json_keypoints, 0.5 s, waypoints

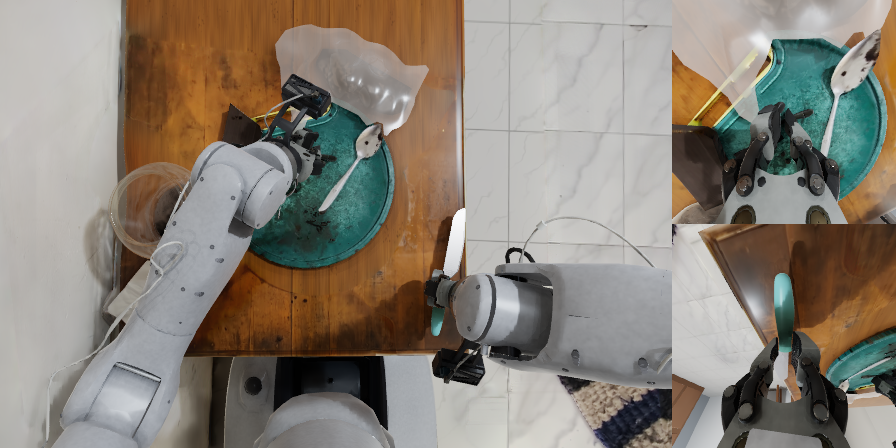R 237 -184 43, 0 3 -100, 20 98 3, 18. L 479 36 20, 38 -32 -87, -49 -87 11, 0. Camera 310 -1 753, 5 0 -100, 0 -100 0
{"right": {"points": [237.1, -187.9, 163.0, 233.1, -202.3, 42.5, 240.8, -165.3, 43.7]}, "left": {"points": [432.9, 74.7, 124.0, 473.8, 27.5, 21.0, 483.6, 44.8, 18.9]}}

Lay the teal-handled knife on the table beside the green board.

{"right": {"points": [252.2, -198.7, 197.7, 252.6, -164.0, 82.4, 258.2, -146.1, 89.6]}}
